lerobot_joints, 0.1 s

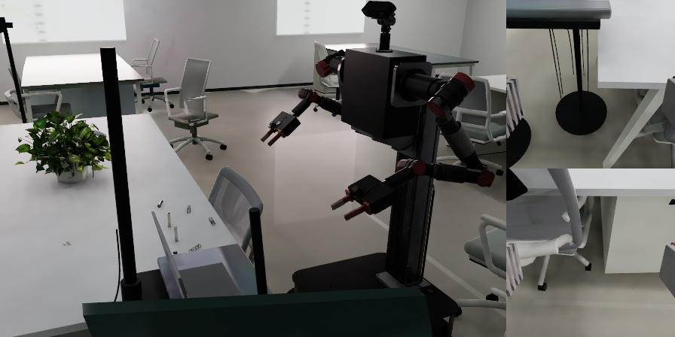R joints 66 -70 -71 -136 28 64 3, 356 -389 216, 78 3 -63, 1 -100 -4, 70. L joints -50 -89 106 -140 27 34 -20, 443 400 221, 93 -1 -36, -1 -100 1, 70. Torso joints 617. Base. Camera 1213 1590 868, -35 -87 -34, -93 37 0
{"right_j1.pos": 65.9, "right_j2.pos": -70.5, "right_j3.pos": -71.1, "right_j4.pos": -136.5, "right_j5.pos": 27.9, "right_j6.pos": 64.2, "right_j7.pos": 2.6, "right_grip.pos": 100, "left_j1.pos": -50.3, "left_j2.pos": -88.6, "left_j3.pos": 105.9, "left_j4.pos": -140.3, "left_j5.pos": 27.3, "left_j6.pos": 34.2, "left_j7.pos": -19.7, "left_grip.pos": 100, "t1.pos": 617.0, "forward.pos": 0.0, "left.pos": 0.0, "turn_left.pos": 0.0}

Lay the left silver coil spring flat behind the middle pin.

{"right_j1.pos": 65.9, "right_j2.pos": -70.5, "right_j3.pos": -71.1, "right_j4.pos": -136.5, "right_j5.pos": 27.9, "right_j6.pos": 64.3, "right_j7.pos": 2.6, "right_grip.pos": 100, "left_j1.pos": -50.3, "left_j2.pos": -88.6, "left_j3.pos": 105.9, "left_j4.pos": -140.3, "left_j5.pos": 27.3, "left_j6.pos": 34.2, "left_j7.pos": -19.7, "left_grip.pos": 100, "t1.pos": 617.0, "forward.pos": 7.3, "left.pos": -6.7, "turn_left.pos": 0.7}
